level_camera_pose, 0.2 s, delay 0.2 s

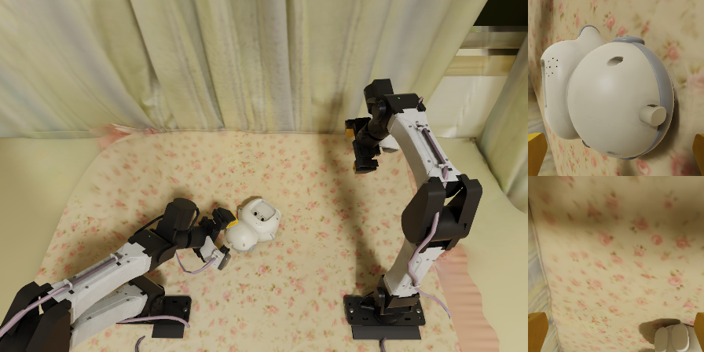R 250 680 559, -16 95 28, 11 30 -95, 93. L -115 803 355, 70 64 32, -46 75 -48, 94. Camera 877, -1 82 57, 100 1 0
R563670390484595528511530405093 L471701339570564532454575452094

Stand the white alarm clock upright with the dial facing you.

R564668390484594531510532406094 L471702337571564530454573450094
